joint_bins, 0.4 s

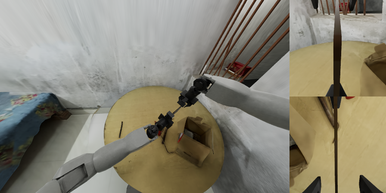R joints -75 -61 76 110 8 -9 80, 560 -215 381, 17 13 -98, 75 62 21, 43. L joints 27 31 -63 -111 28 14 -12, 517 -144 303, 65 -76 -11, -76 -62 -20, 3. Torso joints -240. Base. Camera 156 62 817, 74 0 -67, 0 -100 0

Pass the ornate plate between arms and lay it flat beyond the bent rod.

128 128 128 128 128 128 131 124 128 128 128 128 128 128 128 0 128 128 128 128
